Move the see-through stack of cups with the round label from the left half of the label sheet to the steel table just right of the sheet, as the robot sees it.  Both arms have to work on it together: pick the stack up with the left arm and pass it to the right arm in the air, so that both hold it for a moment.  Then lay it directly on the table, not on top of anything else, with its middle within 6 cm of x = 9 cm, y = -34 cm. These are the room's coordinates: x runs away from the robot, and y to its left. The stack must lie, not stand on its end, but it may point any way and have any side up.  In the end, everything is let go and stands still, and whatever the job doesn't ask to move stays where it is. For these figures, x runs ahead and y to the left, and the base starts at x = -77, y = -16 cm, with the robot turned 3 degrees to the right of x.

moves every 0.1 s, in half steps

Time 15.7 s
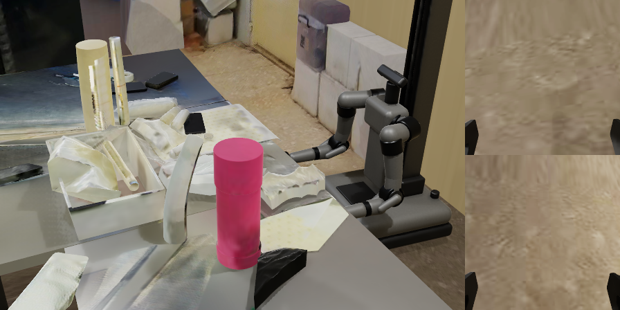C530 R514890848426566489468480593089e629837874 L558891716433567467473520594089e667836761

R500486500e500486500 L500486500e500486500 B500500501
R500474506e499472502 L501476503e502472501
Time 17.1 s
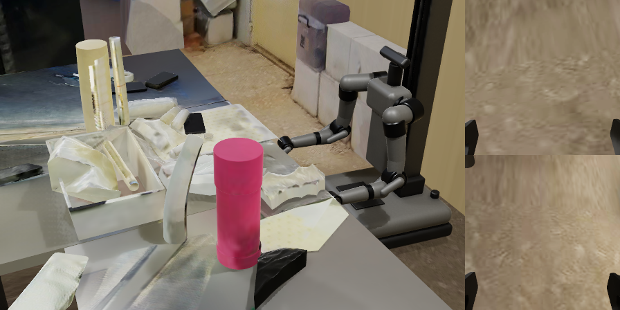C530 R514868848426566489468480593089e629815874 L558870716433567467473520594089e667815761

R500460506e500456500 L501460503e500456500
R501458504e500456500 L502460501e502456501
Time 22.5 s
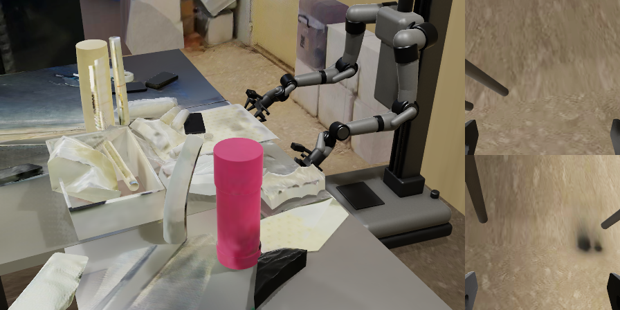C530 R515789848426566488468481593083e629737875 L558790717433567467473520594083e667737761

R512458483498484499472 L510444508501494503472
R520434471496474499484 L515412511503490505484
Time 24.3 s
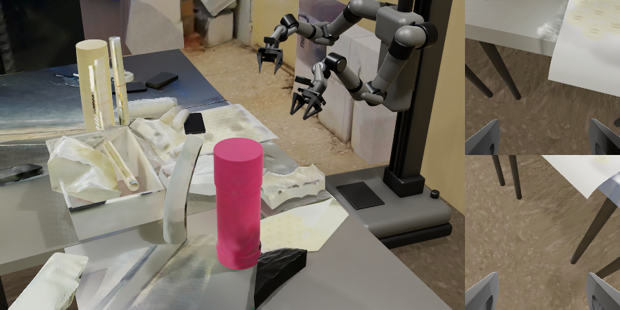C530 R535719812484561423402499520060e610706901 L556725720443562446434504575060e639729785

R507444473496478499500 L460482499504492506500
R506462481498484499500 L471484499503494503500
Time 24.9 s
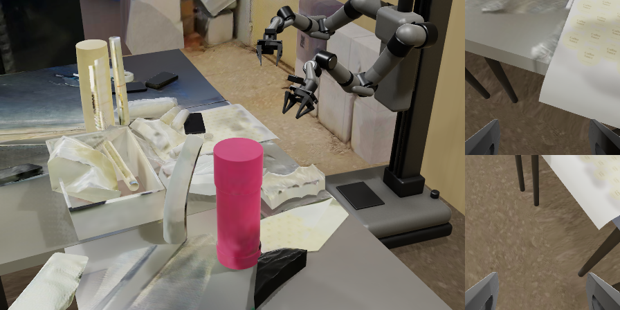C530 R536709808495560420400499506060e605699900 L550723718445562444430502571060e631723790

R506482489498492499500 L478492501
R505490491498494499500 L485494499
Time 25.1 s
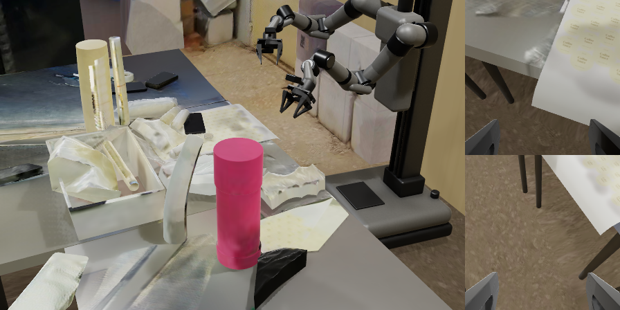C530 R536708807496560420400499504060e604699899 L548722718445562444430501571060e630721791

R505488491498494499500 L489496496499498502500
R505488491499492497500 L486498497
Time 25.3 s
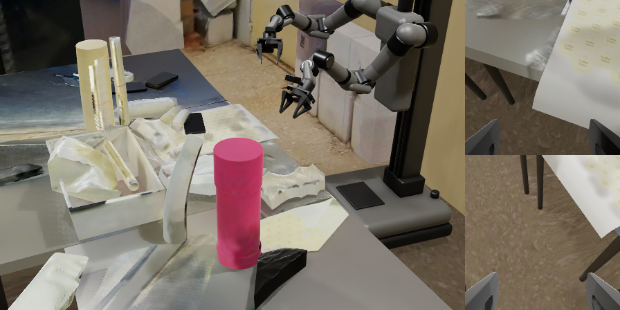C530 R537707806497559420400500503060e604698899 L547723717445562444429501570060e629721791

R505484491499492497500 L484496499501498503500
R503486492498494499500 L488494498e487482513
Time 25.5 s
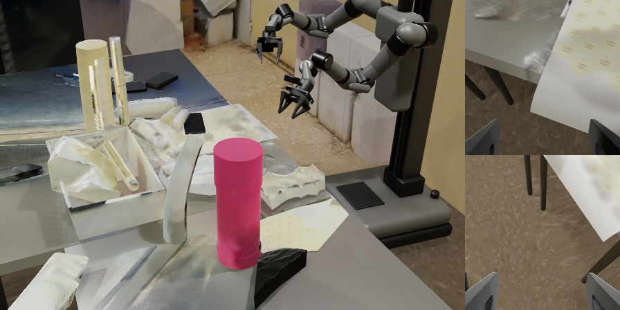C530 R537706805499559419400500501060e603697898 L546723717445562443428500570060e628720792

R504492495 L491494501
R505498497 L493496502
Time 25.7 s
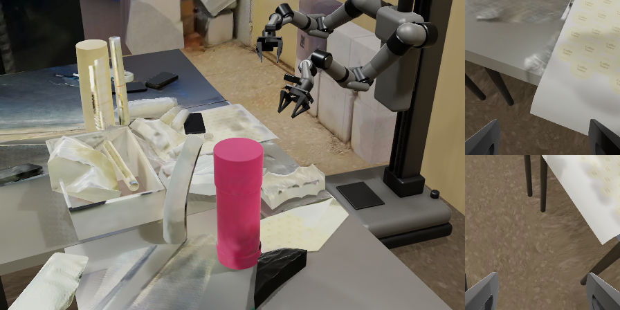C530 R537705805499559419400499501060e603697898 L546722717445561443428500569060e628719793

R504498499 L495500503
R504498499 L496500501
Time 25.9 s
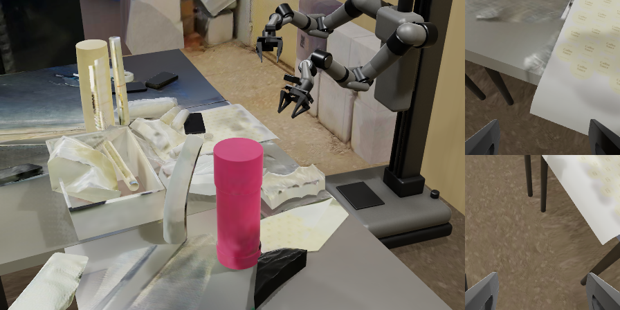C530 R537705805500559419400500500060e603697898 L546722717445561443428500569060e628719793

R504500499 L496498501
hold
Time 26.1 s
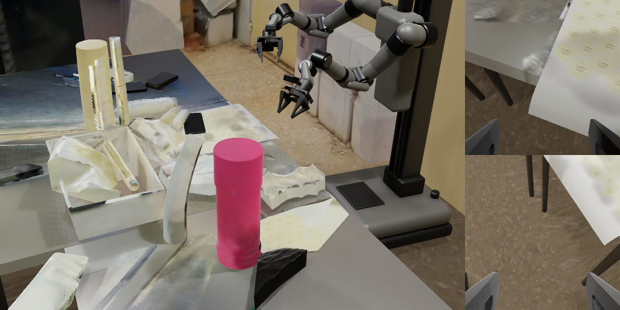C530 R537705805500559419400500500060e603697898 L546722717445561443428500570060e628719793

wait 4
B505499500
B510498500
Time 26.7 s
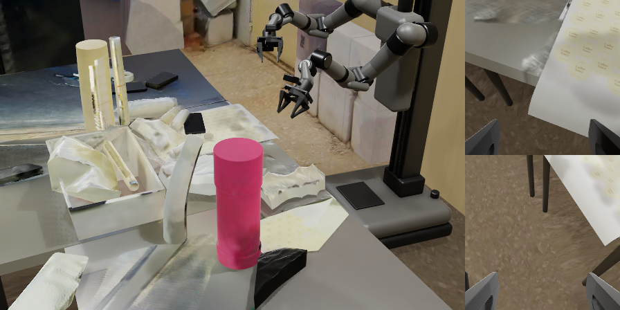C530 R537705805500559419400500500060e602697898 L545722717445561443428500570060e627718793

B514497500
B517496500
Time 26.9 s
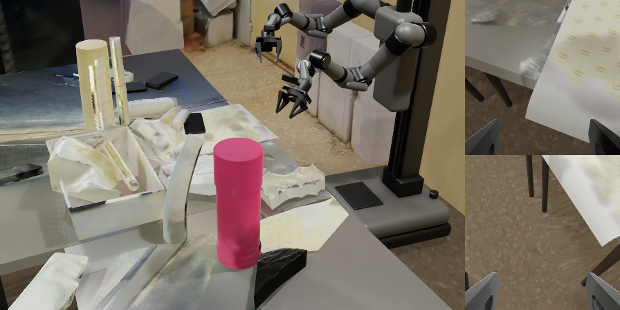C530 R535705805500559419400500499060e601697898 L544722717445561443428500570060e626718793

B518495500
B518495500
